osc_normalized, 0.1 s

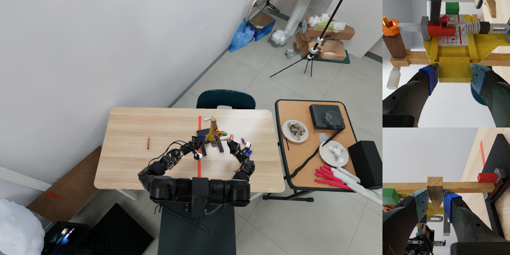R 374 -178 137, 82 57 -1, -1 -1 -100, 15. L 351 -29 206, 57 -82 -3, -3 1 -100, 34. Camera -160 24 1328, 46 2 -89, 4 -100 0

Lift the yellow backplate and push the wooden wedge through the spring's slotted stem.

[0.000, 0.000, 0.000, 0.000, 0.000, 0.000, 1.00, 0.000, 0.000, 0.006, 0.000, 0.000, 0.000, 0.99]
